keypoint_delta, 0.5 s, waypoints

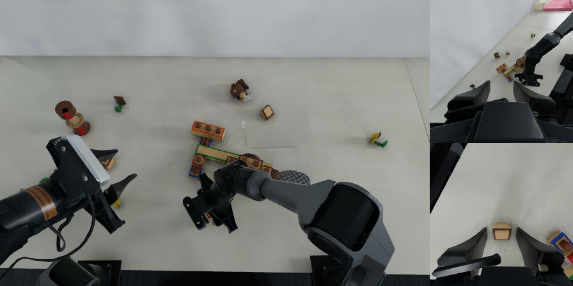R -14 825 173, -22 97 -12, -50 0 87, 55. L -162 481 175, 46 64 61, 61 27 -74, 45. Camera 849, 0 91 42, 100 0 0

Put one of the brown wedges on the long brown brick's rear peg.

R500500500473500548527500452 L500500500503501497497499503
